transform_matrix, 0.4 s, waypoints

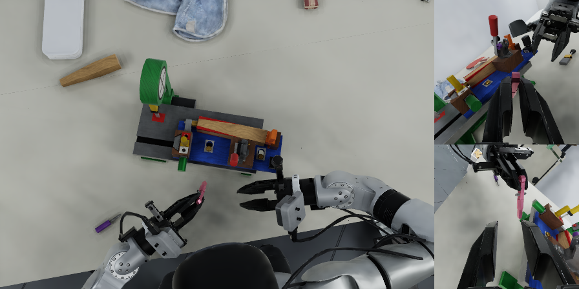R 184 -67 97, 15 96 -24, 80 2 59, 23. L 197 20 108, 45 -89 4, -78 -42 -46, 7. Camera 81 8 926, 25 -5 -97, -21 -98 0
right matrix: -0.575 0.804 0.152 0.184 0.282 0.021 0.959 -0.067 0.767 0.595 -0.239 0.097; gripper: 0.023
left matrix: -0.425 -0.783 0.453 0.197 -0.181 -0.417 -0.891 0.020 0.887 -0.461 0.035 0.108; gripper: 0.007

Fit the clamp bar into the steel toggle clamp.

right matrix: -0.485 0.720 0.496 0.199 0.497 -0.240 0.834 -0.051 0.720 0.651 -0.241 0.090; gripper: 0.024
left matrix: -0.391 -0.772 0.501 0.202 -0.180 -0.469 -0.864 0.000 0.902 -0.429 0.044 0.102; gripper: 0.000
